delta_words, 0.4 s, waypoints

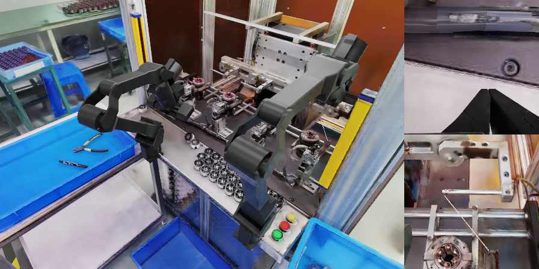R 378 390 600, 52 65 55, 72 0 -69, 86. L -107 587 800, 18 94 29, 84 1 -54, 0. Camera 785, 0 65 76, 100 0 0

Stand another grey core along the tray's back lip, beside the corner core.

R right 0 tipaway 0 L right 65 down 6 near 21 cw 7 open 44
